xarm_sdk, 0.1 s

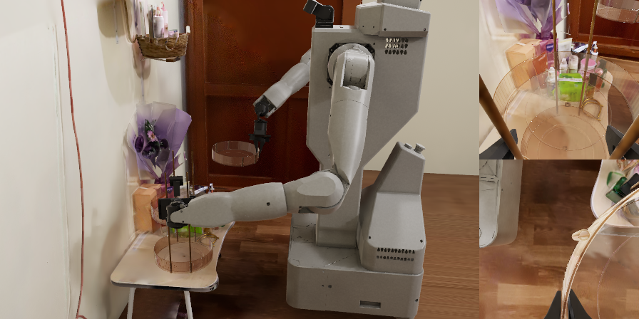R 353 -257 507, 2 38 -92, 100 7 5, 6. L 558 384 541, 26 -92 -29, -96 -27 0, 76. Camera 145 1791 1233, 13 -93 -34, -99 -14 0
right.set_servo_cartesian([352.6, -256.7, 506.9, 176.8, -22.3, 95.3])
right.set_gripper_position(59)
left.set_servo_cartesian([558.0, 383.7, 540.5, 179.8, -73.1, -74.3])
left.set_gripper_position(714)

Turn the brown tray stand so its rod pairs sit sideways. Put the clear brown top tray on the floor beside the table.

right.set_servo_cartesian([343.7, -275.9, 478.5, 178.3, -21.8, 92.0])
right.set_gripper_position(0)
left.set_servo_cartesian([564.2, 380.3, 542.0, 179.4, -73.6, -76.3])
left.set_gripper_position(664)
